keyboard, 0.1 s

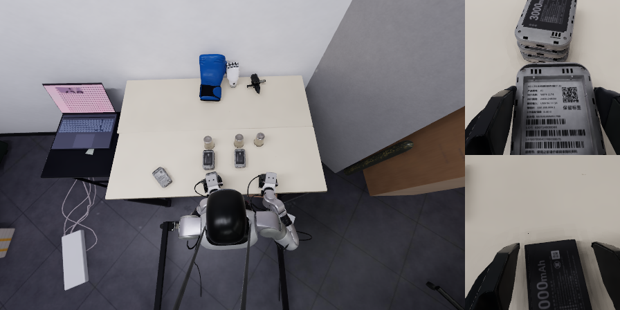R 182 960 241, 9 58 81, 99 1 -11, 61. L -112 954 229, -20 58 79, 97 1 24, 63. Camera 1006, 0 94 35, 100 0 0

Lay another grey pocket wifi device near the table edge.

R> x1 L> a1 f1 j1 x11
